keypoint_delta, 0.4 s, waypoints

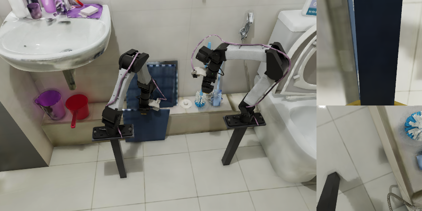R 265 853 930, -10 98 17, 25 -14 96, 93. L -95 1122 963, -11 99 -2, 6 -2 -100, 10. Camera 1212, 0 74 67, 100 0 0

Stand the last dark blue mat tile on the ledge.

R500500500499501496502500505 L541335504497499510497499490
